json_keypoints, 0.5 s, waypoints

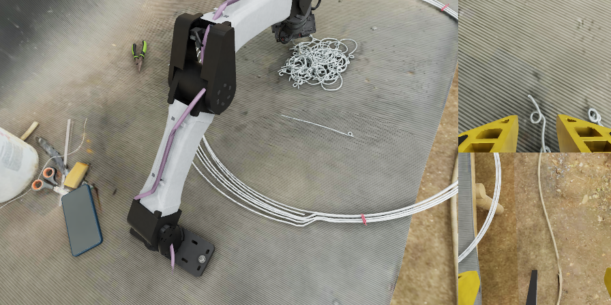R 276 -336 306, 46 0 -89, -1 -100 0, 94. L 613 274 40, 50 32 -80, 52 -85 -1, 29. Camera 53 14 568, 29 40 -87, 47 -85 -24
{"right": {"points": [220.9, -335.4, 412.9, 276.5, -278.7, 306.3, 275.0, -393.0, 306.1]}, "left": {"points": [553.0, 235.8, 136.1, 626.0, 253.7, 39.4, 600.5, 295.1, 40.1]}}

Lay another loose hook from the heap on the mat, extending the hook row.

{"right": {"points": [220.8, -335.3, 413.0, 276.5, -278.5, 306.4, 275.0, -392.9, 306.1]}, "left": {"points": [549.0, 232.5, 94.7, 622.6, 250.8, -1.6, 596.3, 292.7, -1.1]}}
